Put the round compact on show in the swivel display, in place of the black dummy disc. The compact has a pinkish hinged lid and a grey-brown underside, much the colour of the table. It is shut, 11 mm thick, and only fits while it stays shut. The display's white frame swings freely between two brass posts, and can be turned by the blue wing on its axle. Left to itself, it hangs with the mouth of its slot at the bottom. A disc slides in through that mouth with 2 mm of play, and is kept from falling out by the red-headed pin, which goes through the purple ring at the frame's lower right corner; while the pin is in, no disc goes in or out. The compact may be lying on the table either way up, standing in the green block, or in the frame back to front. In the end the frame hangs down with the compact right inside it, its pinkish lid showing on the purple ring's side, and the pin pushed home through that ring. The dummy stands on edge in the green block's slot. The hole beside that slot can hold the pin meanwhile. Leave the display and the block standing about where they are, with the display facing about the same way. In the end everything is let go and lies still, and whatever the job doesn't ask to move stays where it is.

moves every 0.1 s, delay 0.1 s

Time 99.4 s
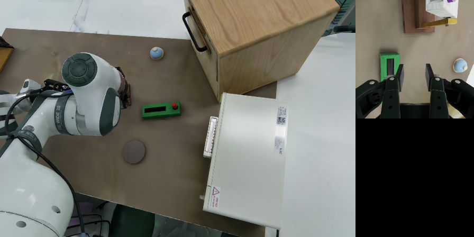C568 R418654335484592537491462592036e434563197 L357663347599501517489425565015e267571263

R468483493509497502500 L499501500490500499490
R467484492509497502500 L499501500492500499490
R465484494510497502500 L499501500494500499490
R459484495512497503500 L499501500494500499490
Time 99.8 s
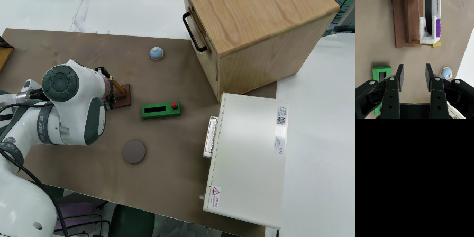C568 R407649335480587545490452587036e431562192 L357663347598501517488431572015e267571263

R468488494509498502500 L499501500496500500490
R469492493508498502500
R473495494508498501500
R473497495508498501500
